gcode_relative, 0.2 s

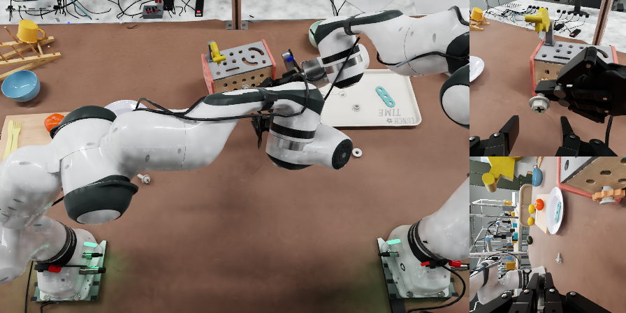R 423 -38 212, -18 93 -32, 15 -30 -94, 10. L 360 -70 226, 70 42 -58, 51 -86 -1, 52. Camera -188 -2 1049, 44 2 -90, -1 -100 -2

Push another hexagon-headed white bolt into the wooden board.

T1 G91 G1 X-0.2 Y0.3 Z1.3 A0.3 B-0.1 C0.1 S0.3
T2 G91 G1 X7.4 Y6.5 Z-6.6 A0.0 B-0.1 C-0.1 S51.8
